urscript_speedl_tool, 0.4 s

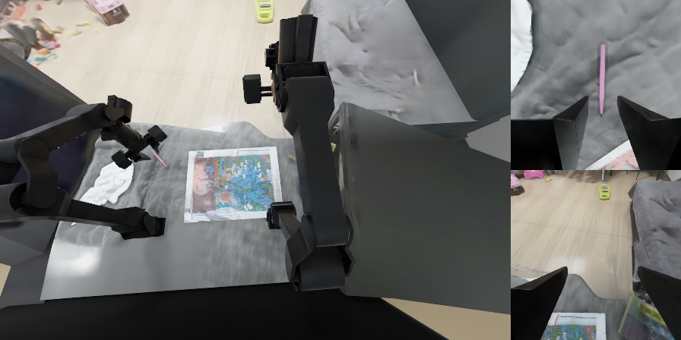R 61 348 362, -5 63 77, 100 -1 8, 86. L -413 592 256, 1 100 -2, 70 1 71, 33. Camera 645, 0 95 31, 100 0 0

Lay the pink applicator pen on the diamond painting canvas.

speedl(in_tool([0.000, 0.000, 0.000, 0.00, 0.00, 0.00]), a=5) # right
rq_move(0) # right
speedl(in_tool([0.006, 0.002, 0.016, 0.00, 0.00, 0.00]), a=5) # left
rq_move(179) # left
